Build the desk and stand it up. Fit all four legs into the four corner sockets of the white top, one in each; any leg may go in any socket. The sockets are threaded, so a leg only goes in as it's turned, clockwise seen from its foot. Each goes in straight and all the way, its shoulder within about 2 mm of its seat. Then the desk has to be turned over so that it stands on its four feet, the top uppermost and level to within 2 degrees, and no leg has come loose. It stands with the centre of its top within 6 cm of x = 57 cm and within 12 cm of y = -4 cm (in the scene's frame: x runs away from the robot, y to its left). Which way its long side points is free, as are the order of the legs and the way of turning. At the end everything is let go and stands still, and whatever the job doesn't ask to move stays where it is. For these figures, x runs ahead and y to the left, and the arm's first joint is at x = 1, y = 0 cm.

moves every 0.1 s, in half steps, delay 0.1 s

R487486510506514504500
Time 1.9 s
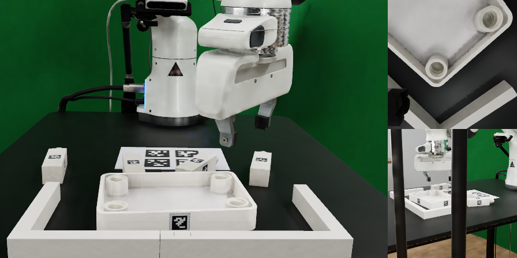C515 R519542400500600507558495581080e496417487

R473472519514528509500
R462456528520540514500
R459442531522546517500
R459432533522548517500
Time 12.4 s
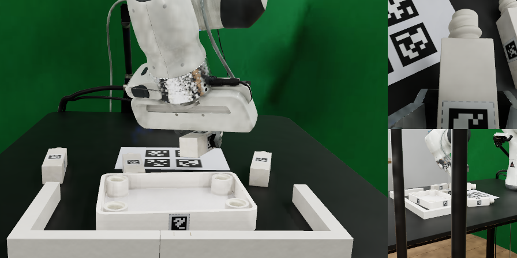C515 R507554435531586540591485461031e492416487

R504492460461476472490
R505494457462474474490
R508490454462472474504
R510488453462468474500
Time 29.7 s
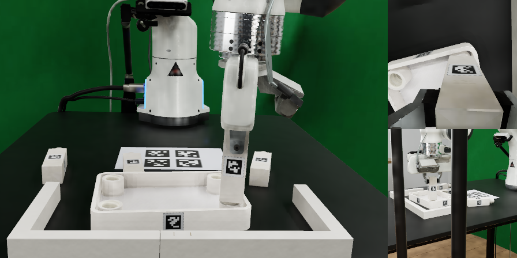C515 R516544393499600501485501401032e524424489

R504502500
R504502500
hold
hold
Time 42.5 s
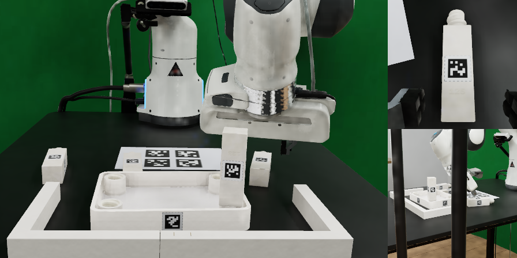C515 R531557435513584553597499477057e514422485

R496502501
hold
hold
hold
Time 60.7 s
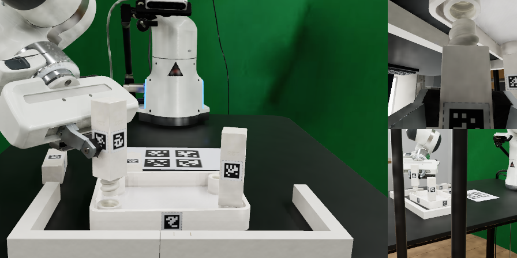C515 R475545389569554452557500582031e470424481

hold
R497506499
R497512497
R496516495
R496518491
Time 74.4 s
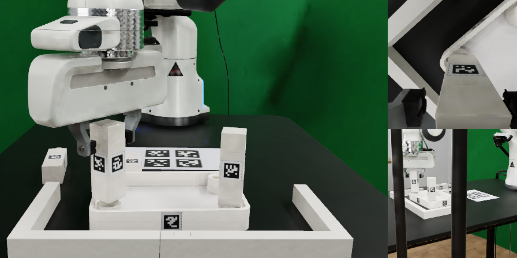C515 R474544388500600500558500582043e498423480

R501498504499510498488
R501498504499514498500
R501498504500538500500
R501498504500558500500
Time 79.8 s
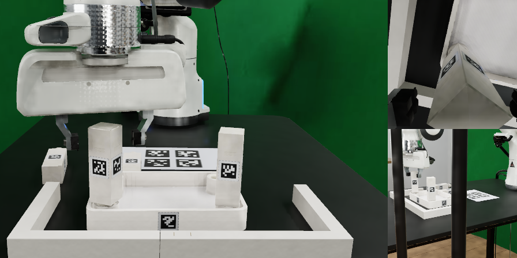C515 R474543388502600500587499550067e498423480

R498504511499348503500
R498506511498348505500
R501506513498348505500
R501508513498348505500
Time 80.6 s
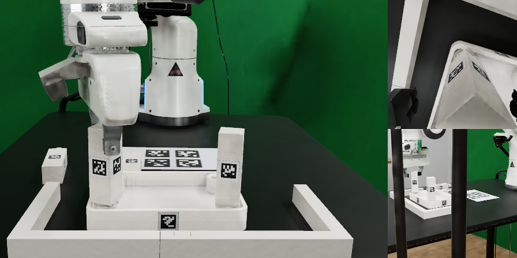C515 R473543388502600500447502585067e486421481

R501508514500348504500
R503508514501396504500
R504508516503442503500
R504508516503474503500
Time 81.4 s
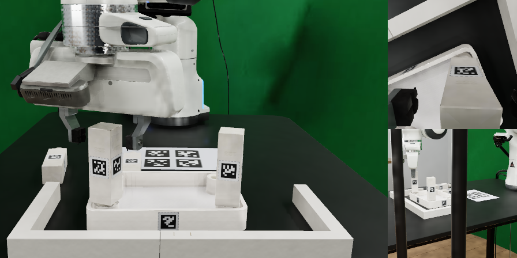C515 R473543388501600500406501534067e482421482

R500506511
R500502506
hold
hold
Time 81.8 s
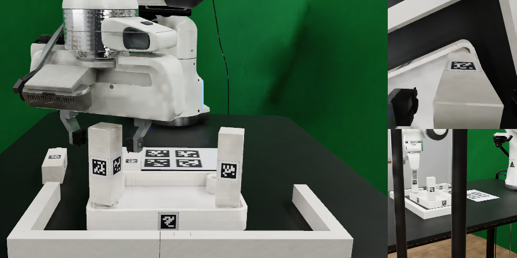C515 R473544389501600501406501533067e481421482

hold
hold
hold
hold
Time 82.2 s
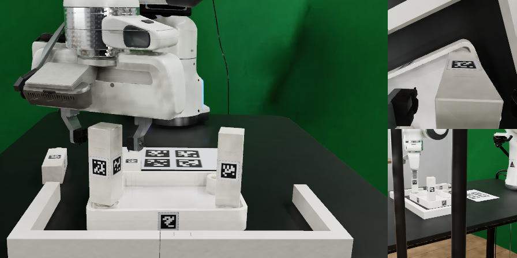C515 R473544389501600501406500534067e481420482

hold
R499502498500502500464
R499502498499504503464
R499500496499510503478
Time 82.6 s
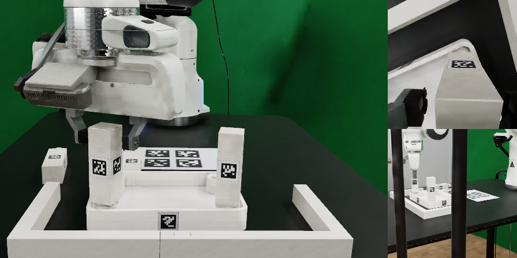C515 R473544389501600501406500535036e481420482

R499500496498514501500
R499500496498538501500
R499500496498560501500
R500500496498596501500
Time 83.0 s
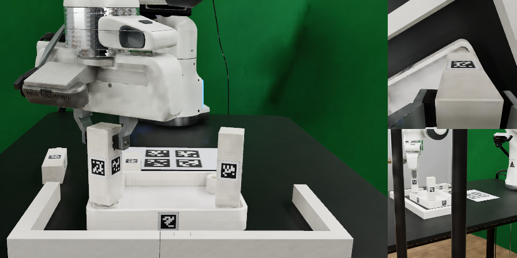C515 R473544389500600501413499550032e482420482

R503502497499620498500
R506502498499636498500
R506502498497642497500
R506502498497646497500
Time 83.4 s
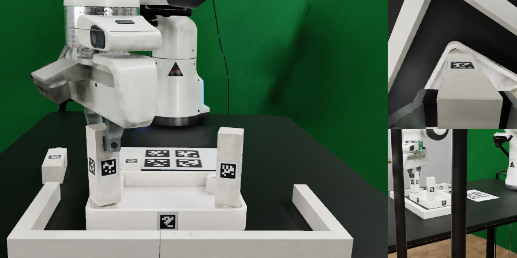C515 R473543389499600501462498593032e485420482

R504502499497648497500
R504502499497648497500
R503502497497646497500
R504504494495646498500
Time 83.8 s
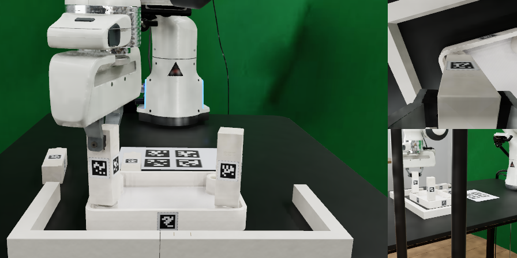C515 R473543390499600501539499592032e489420482

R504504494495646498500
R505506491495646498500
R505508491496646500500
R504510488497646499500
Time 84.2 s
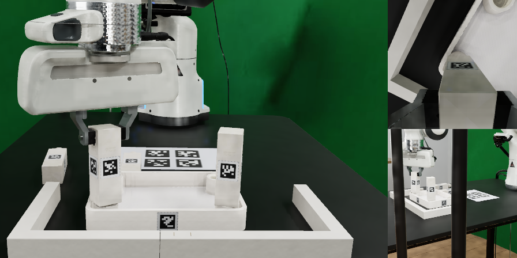C515 R473542391499600501592500539032e494420482

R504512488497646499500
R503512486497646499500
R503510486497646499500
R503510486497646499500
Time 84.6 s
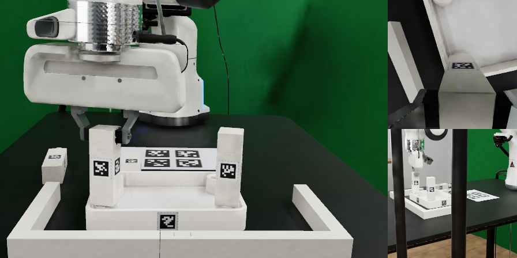C515 R473542391499600500593501462032e499421482

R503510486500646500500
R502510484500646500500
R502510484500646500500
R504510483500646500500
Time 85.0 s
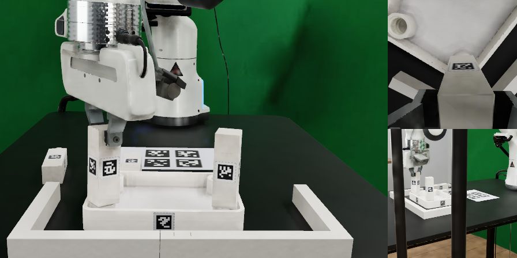C515 R473542391499600500539500408033e505422482

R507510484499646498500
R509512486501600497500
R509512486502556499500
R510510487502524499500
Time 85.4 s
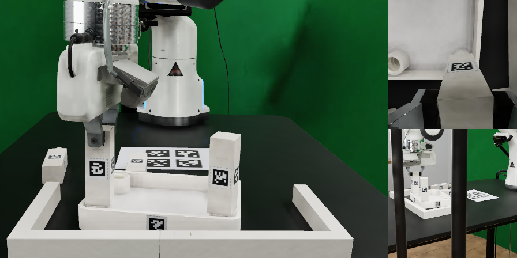C515 R472542390499600500482499402034e509424481

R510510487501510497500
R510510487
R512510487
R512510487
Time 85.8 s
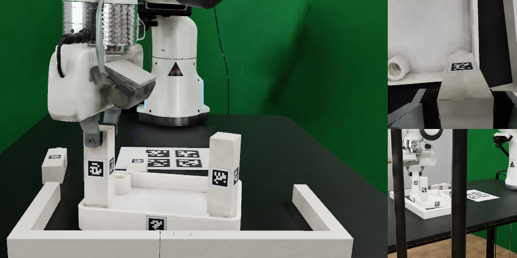C515 R472543390500600500476500403034e510425481

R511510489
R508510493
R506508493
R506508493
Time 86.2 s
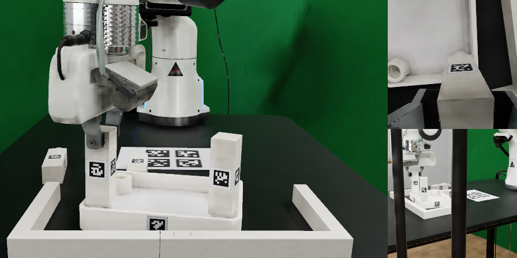C515 R473543390500600501476501403033e511426480

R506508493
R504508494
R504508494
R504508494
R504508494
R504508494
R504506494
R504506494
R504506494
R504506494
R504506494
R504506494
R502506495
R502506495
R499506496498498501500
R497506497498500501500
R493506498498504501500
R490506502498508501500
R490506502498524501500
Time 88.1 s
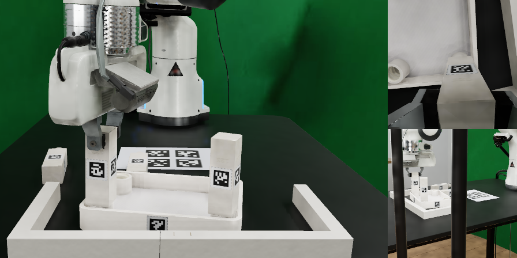C515 R473543389500600500475500403033e512426480

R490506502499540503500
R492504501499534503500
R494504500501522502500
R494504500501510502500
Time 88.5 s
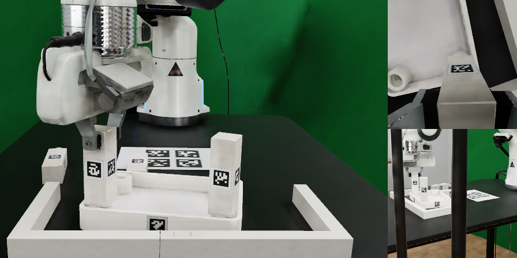C515 R472543390500600500460500408033e512427480

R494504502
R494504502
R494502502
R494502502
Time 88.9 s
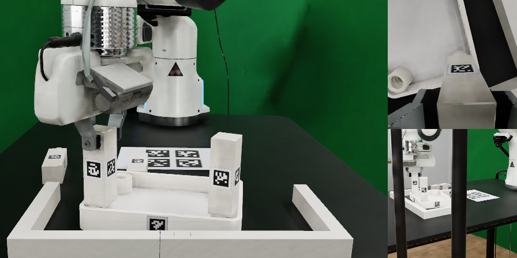C515 R472543390500600500459500409033e513427480

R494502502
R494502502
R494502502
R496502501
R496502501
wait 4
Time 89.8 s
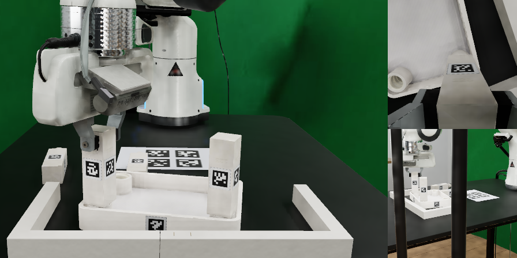C515 R472544390499600501458500409033e513427480

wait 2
R500478500500500500525
R500456500500500500525
R503428503499488496514
R509402507499476492500
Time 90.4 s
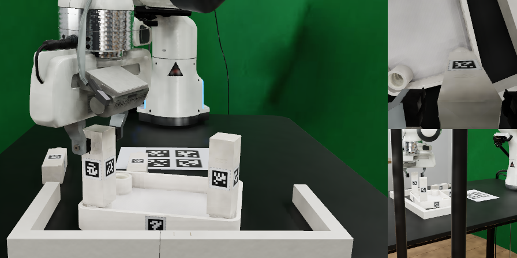C515 R470543390499600502457501410057e513427480

R516404519500454485500
R519414533502438478500
R519430544502426473500
R515444550504422473500
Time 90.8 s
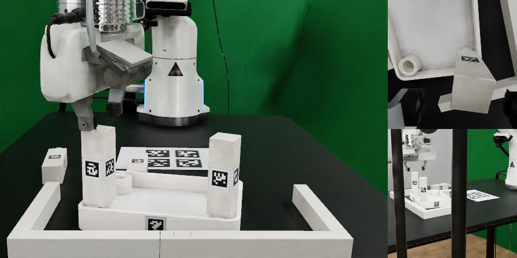C515 R472535393505600505480506402057e510422484

R514456552505420474500
R515460550505420474500
R515466548505420474500
R516468545503420475500
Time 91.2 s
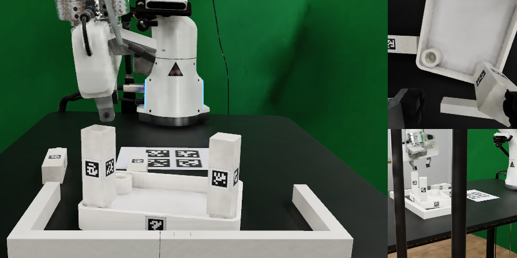C515 R474534400514598515519512403057e505419486

R514474546504420477500
R514478546505420479500
R514484546506418478500
R513488544506418478500
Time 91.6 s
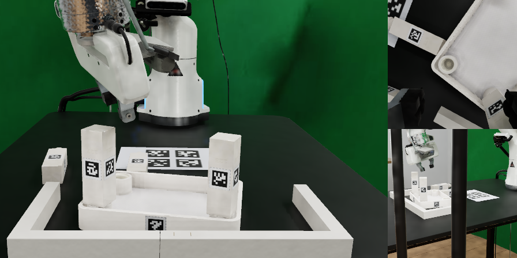C515 R476536407516595526555513418057e503418486

R510494543506420478500
R507502545507420480500
R504510543509420479500
R503520542510420481500
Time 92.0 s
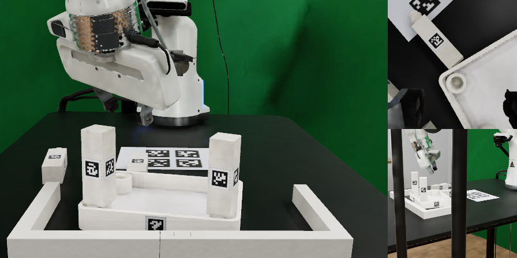C515 R478540415514591538583510445057e502419484

R503530540512420482500
R502540538512420482500
R502548538515420483500
R502554538515422483500
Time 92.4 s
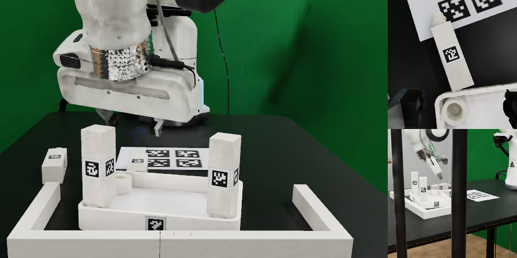C515 R479549423506586550598505480057e503422481

R500548532508444488500
R497540525502464493500
R493516509496478495500
R491496499494484496500
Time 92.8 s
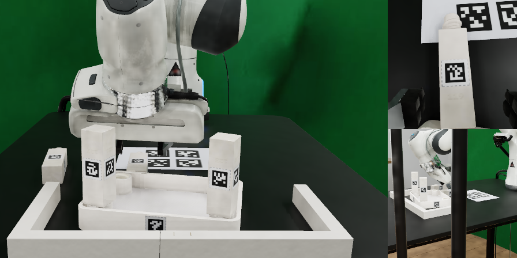C515 R480559429499582557600502500057e505427478

R492480490492488497500
R494474485492488497500
R494474485492488497500
R496474484492490497500
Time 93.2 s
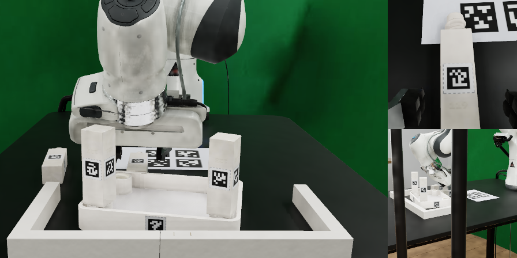C515 R479560429497582557600502502057e505427477

R499474487492492497500
R501476491494496496500
R501482497
R501492504
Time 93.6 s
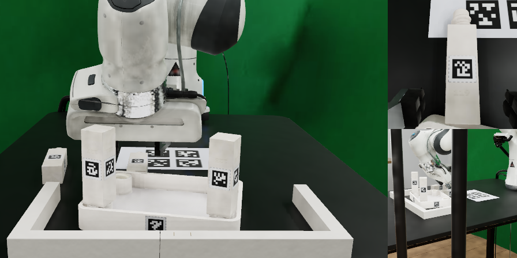C515 R479556427497584554600500505057e503425478

R501502508
R501508508
R501508504
R500506500
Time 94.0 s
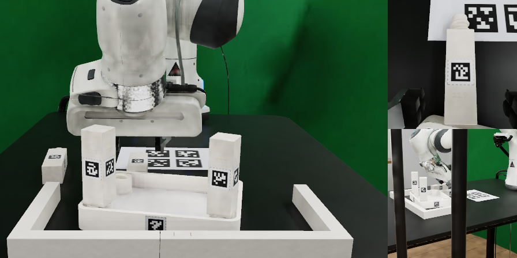C515 R479556428498584554600499505057e503424479

R499504496
R499502496
R499502496
R499502496
R499502496
R499502496
R499502496
R499502496
R499502496
R497522514
R494542534
R494558545
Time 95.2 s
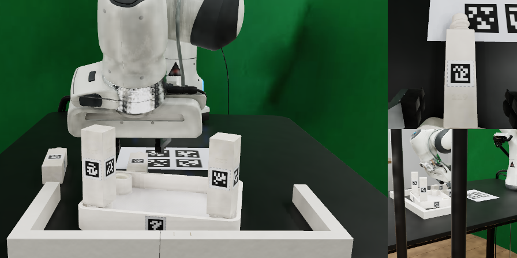C515 R479558429497584554600500506057e503425479

R498566555
R504558548
R509546539
R510528526
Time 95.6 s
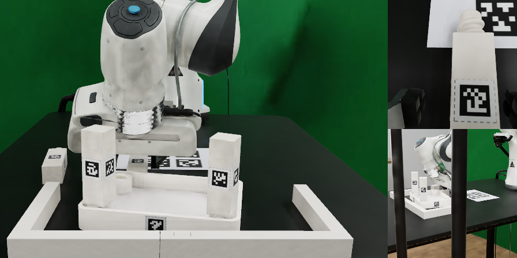C515 R477567435493584555600503507057e504428476

R510512515498502494500
R513502510497504493500
R512498508497504493500
R512498508499504492500
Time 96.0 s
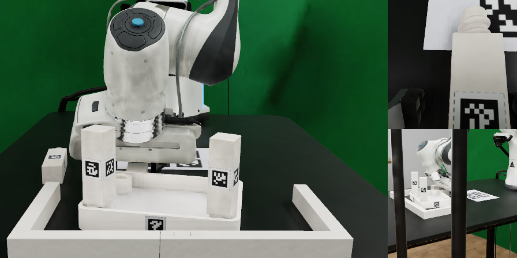C515 R477569436493583555600504508057e505429475

R513498510499504492500
R512498508499504492500
R509498507498504494500
R506496504
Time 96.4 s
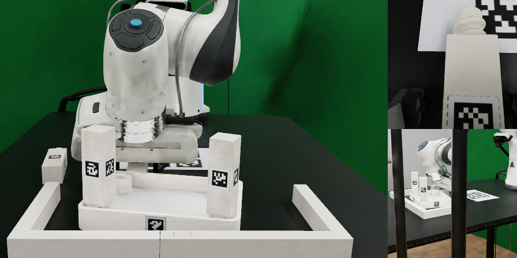C515 R478569437495584555600501507057e505429476

R503494503
R501492502
R500494500
hold
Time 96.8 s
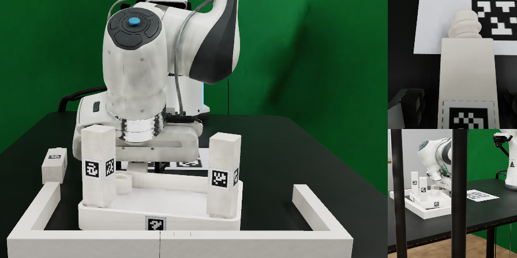C515 R478568437497584554600500506057e504428476

hold
hold
hold
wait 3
R497502499501500502466
